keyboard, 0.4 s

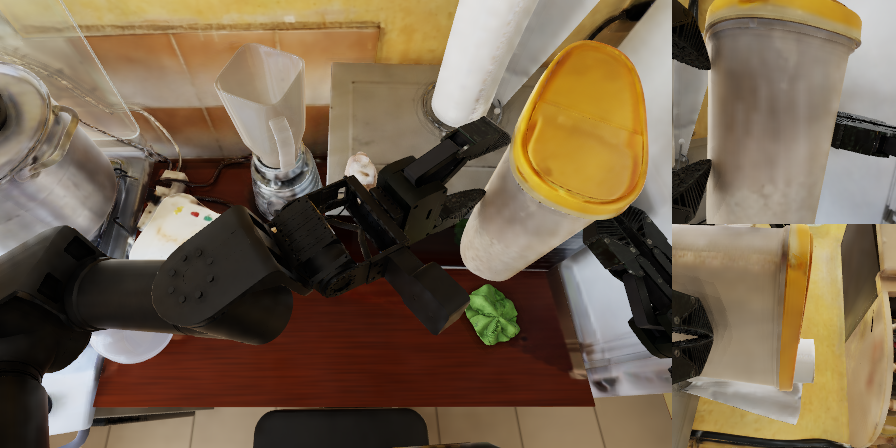R 296 376 204, -42 -4 91, 91 -6 42, 0. L 195 373 262, 86 16 49, -6 97 -23, 81. Camera 816, 0 90 44, 100 0 0

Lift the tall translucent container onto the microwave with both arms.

R> d47 f3 w75 i1 e10 L> d50 f2 w80 q2 j1 x1
